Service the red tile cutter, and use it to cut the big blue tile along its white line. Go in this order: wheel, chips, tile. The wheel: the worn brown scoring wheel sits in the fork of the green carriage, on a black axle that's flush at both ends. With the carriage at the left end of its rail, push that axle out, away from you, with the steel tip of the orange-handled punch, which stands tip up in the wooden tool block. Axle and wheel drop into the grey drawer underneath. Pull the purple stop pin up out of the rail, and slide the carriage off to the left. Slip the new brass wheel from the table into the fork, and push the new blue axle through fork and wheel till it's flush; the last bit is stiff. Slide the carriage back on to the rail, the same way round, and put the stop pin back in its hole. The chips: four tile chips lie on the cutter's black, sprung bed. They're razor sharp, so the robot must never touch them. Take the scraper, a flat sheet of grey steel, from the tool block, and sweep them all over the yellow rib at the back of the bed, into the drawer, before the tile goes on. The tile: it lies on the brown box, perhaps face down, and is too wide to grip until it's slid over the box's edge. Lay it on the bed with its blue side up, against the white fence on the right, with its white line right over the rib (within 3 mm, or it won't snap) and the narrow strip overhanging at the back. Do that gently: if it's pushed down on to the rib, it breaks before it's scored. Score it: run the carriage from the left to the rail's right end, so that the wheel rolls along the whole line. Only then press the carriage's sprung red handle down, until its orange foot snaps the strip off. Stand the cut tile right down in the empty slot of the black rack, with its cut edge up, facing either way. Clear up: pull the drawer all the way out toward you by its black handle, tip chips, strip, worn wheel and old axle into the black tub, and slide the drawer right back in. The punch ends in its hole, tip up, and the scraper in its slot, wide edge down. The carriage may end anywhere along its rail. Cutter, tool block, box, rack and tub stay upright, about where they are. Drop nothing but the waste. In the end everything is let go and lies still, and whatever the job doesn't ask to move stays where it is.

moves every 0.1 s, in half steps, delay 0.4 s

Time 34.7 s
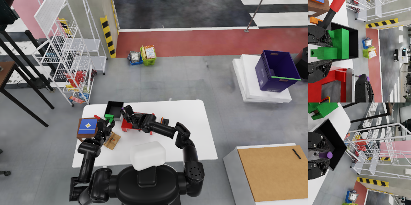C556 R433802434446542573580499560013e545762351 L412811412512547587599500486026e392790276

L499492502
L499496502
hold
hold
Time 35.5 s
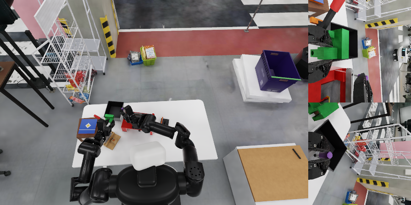C556 R432802434445542573580500560013e545763351 L412810412512547587599500486026e392791276

R501516498
R500516500
R501516503
R500512500
R500504500
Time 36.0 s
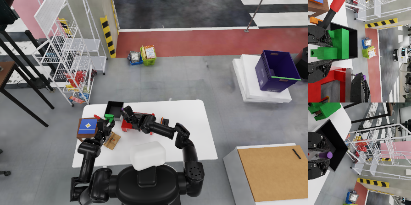C556 R432804434445542572580500560013e544763350 L412810412512547587599500486026e392791276

hold
hold
R500508500
R500516500
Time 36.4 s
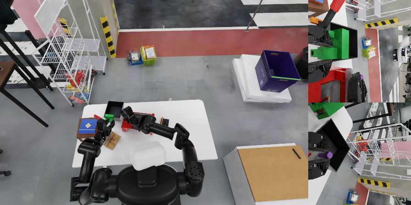C556 R432806434445542572580500560013e544764350 L412810412512547587599500486026e392791276

R500514500499500497515
R500506500499500497515
R500500500500500500513
R502500501500500500506
R512494489
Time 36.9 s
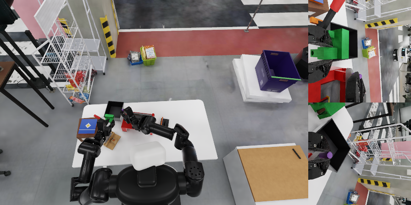C556 R432808434446543572580500560014e544764349 L412810412512547587599500486026e392791276

R519488479
R538488451498498499500
R556492428497498497500
R573522414492496493516
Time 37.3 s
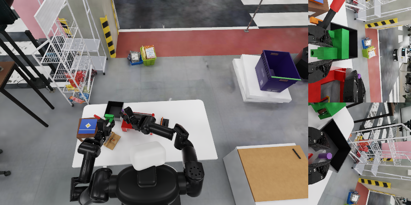C556 R433808433446543572580499560027e546765349 L412810412512547587599500486026e392791276

R576542406488492492516
R583558404487492488513
R583558402487494488505
R581560404487492488500
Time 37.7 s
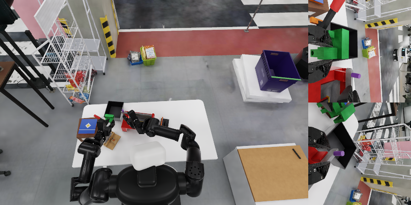C556 R443808421446546570579499561030e559766348 L412810412512547587599500486026e392791276

R584562407487490488500
R589566417485488487500
R594568423484486484500
R599572433483484482500
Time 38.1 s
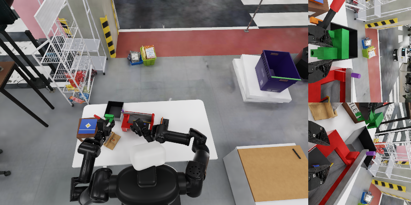C556 R460819402448557563576498565042e576767342 L412810412512547587599500486026e392791276

R600572437481480481500e563482459
R586566454483480482500e544484472
R570558465482482484500
R543540482487488488500
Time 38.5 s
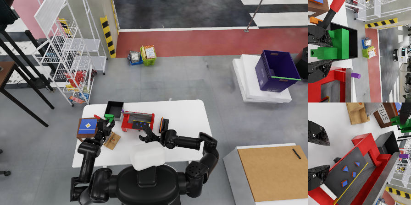C556 R479834386449569550568498573042e590765335 L412810412512547587599500486026e392791276

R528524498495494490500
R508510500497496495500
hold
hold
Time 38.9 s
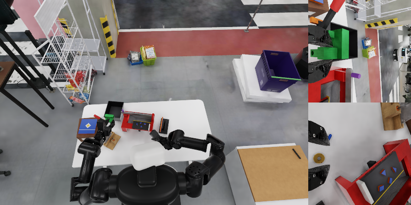C556 R493846378452581534558500581042e597762332 L412810412512547587599500486026e392791276

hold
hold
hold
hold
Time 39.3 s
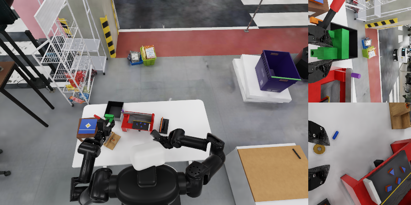C556 R494847378453582533557500582042e597761332 L412810412512547587599500486026e392791276

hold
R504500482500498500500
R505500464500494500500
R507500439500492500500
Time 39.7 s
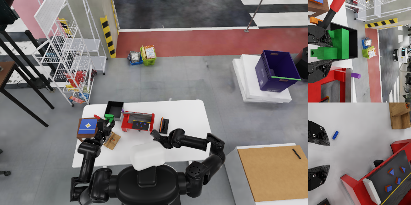C556 R494847378453582533557500582042e597761332 L412810412512547587599500486026e392791276

R507500425500490500500
R505502437500492500500
R504502459
R501498484
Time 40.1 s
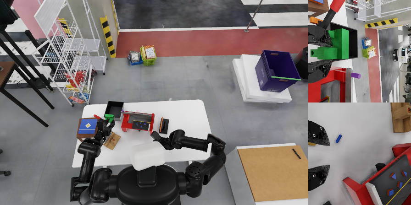C556 R495847372452582532554499584042e599760330 L412810412512547587599500486026e392791276

R500500494
hold
hold
R501508498 L509496499497500491490
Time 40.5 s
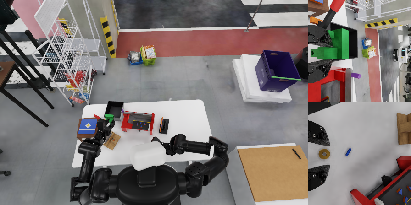C556 R496847363451582530551499586042e602760327 L412810412512547587599500486026e392791276

R501518498 L520492498495500482490
R501532498 L536478499493500462490
R501540498499498502500 L547472496490500446490
R501532496 L551464497490498440490
R503522497 L551466499488498438490
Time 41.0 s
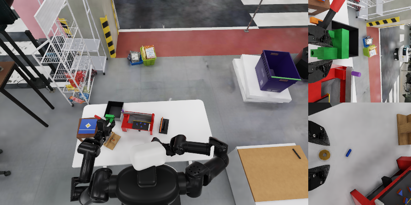C556 R496848363451582530551499586042e602761327 L415809411516548586599493485026e395792278

R498508499500500500460 L553468498486498437490
R500504500500500500460 L551470497484496438490e545514531
R500502500500500500466 L552478493479492439490e536510513
R500502500500500500474 L548498486471488445490
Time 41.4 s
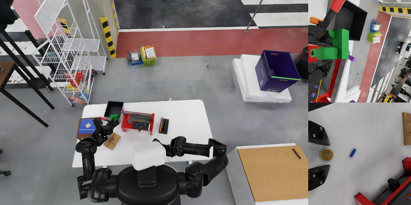C556 R496854363450582529550500586042e601763326 L427804409536545582587453487026e404797284

R500502500500500500474 L549512478462484448490
R500502500500500500474 L548518473454480452490e525510466
R501490498 L545540464443476461490e512508456
R501478498 L542554454435476473490
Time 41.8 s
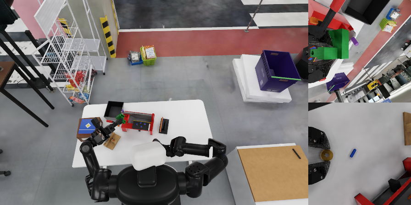C556 R496855363450581529550500587027e601763326 L437799407549539578561420501026e414800288

R487458515500492500490 L536556453433476481490
R471444533502484501490 L533550456434476483490e522504505
R457438549504480501490 L528550458433474487490e462492509
R454444553502478501490 L525554455432476491490
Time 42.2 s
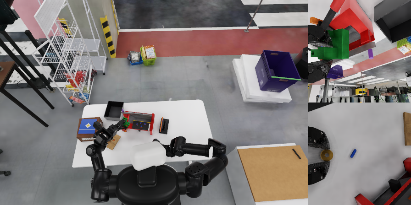C556 R496854362450582529550500587027e600762328 L443806401546555569532417545026e420802285

R453446556504476501490 L525558453431478493490
R455446557504476501490 L518566449427478494490e338416575
R458448554502476501490 L512566449430480497490e379416584
R455448555504476501490e458478539 L501562456437480499490e424428581
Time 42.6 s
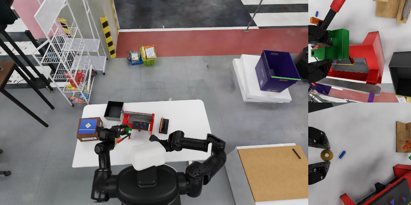C556 R489844368447582520537501593027e596758334 L447817393543578545509446584026e416800288

R454450553504476501490e454478538 L498540472460488500490
R450452547502478501490 L498524485477494501490
R452462539503484499490 L500514492487498500490
R452472525502490501490 L499506496
